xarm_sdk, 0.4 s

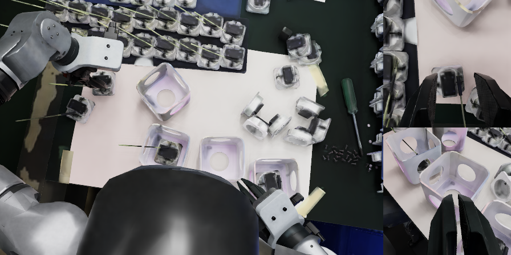R 108 -89 106, 62 62 -47, 71 -70 1, 4. L 277 183 78, -1 -34 -94, -100 -2 2, 36. Camera 86 -4 703, 18 2 -98, 13 -99 0
right.set_servo_cartesian([107.9, -89.3, 105.7, 179.3, -61.8, 46.0])
right.set_gripper_position(41)
left.set_servo_cartesian([277.3, 182.9, 77.6, 179.0, -20.0, -88.3])
left.set_gripper_position(368)

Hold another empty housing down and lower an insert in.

right.set_servo_cartesian([107.3, -90.3, 104.8, 178.9, -61.5, 46.2])
right.set_gripper_position(34)
left.set_servo_cartesian([284.3, 198.6, 72.3, 179.7, -21.5, -85.3])
left.set_gripper_position(377)
